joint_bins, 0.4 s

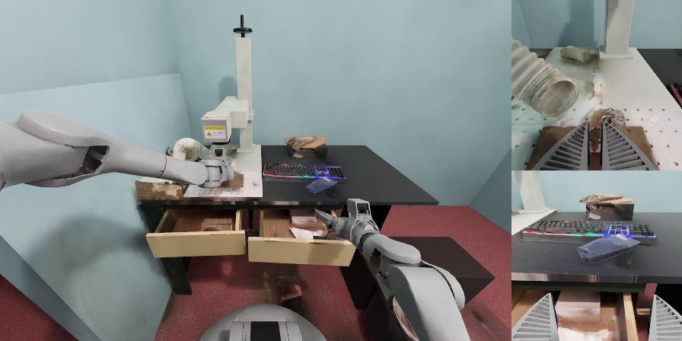R joints -92 -2 6 -137 2 -49 5, 424 -270 8, 91 0 -41, 0 -100 0, 119. L joints -23 35 128 -86 -119 -13 38, 667 168 47, 87 -1 -50, -1 -100 0, 15. Base. Camera -120 26 510, 87 0 -50, 0 -100 0

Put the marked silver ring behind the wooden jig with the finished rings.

128 128 128 128 128 128 128 252 131 115 123 139 123 130 131 16 128 128 128
